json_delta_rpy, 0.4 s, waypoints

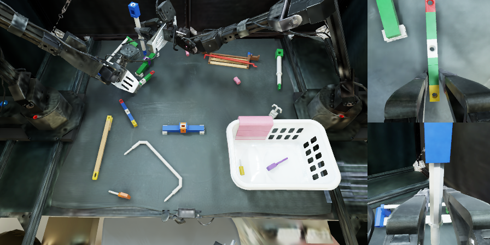R 263 168 179, 45 90 0, 89 -45 1, 14. L 128 196 26, 42 -33 -85, -62 -78 0, 11. Camera -399 -5 674, 50 2 -87, 1 -100 -2

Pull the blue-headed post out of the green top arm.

{"right": {"rotation": {"roll": 0.0, "pitch": -0.2, "yaw": 0.0}, "grip": 0.00}, "left": {"position": {"x": -0.5, "y": -0.7, "z": -11.9}, "rotation": {"roll": 0.2, "pitch": 0.2, "yaw": -0.2}, "grip": 0.00}}
